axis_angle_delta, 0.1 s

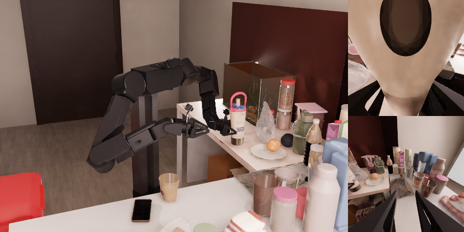R 477 -71 296, 71 70 -12, 71 -71 3, 40. L 349 398 114, 100 3 0, 3 -100 2, 75. Base. Camera 1377 -1249 896, -64 69 -34, 73 68 0

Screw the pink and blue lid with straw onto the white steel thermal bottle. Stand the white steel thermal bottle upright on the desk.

right position: 0.0 0.0 0.0; gripper: 4.0
left position: -1.1 2.7 -0.6; rotation: 0.37 0.52 0.77 2.7; gripper: 6.4
base: 0.0 0.0 0.0
